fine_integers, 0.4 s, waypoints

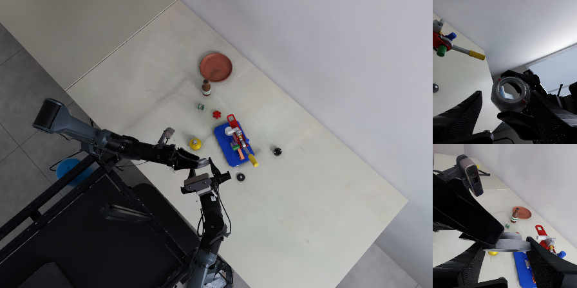R 218 -61 298, 47 81 -35, 88 -44 17, 56. L 208 -36 295, 59 -81 -8, -31 -32 90, 67. Camera 105 -255 1337, 18 20 -96, 73 -68 0
21773,-6138,29769,-18347,-12994,-14224,5593,20794,-3571,29526,17144,1519,8121,6688

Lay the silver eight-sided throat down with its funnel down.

21795,-6159,29741,-18364,-12977,-14224,1421,22171,-5163,30219,16943,1519,8227,6734
